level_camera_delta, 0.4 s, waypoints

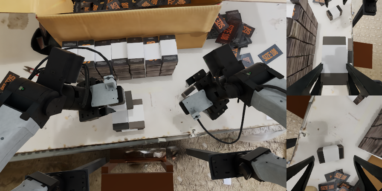R 178 625 135, -25 97 4, -56 -17 81, 97. L -95 547 104, 54 84 7, 17 -3 -99, 46. Camera 707, 0 97 22, 100 0 0

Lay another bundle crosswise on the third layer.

R517511501504493497501 L521501503503505494487
